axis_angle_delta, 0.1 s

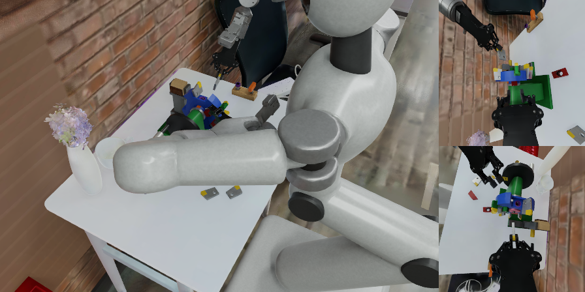R 411 -195 214, 13 50 -86, 96 17 24, 7. L 339 -32 191, 76 -49 -42, -49 -1 -87, 27. Camera -76 710 983, 32 -60 -73, -88 -47 0

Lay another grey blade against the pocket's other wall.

right position: 0.1 2.5 3.6; rotation: 0.24 -0.56 -0.79 8.6; gripper: 0.0
left position: 0.0 0.0 0.0; rotation: -0.21 -0.05 -0.98 0.1; gripper: 2.7
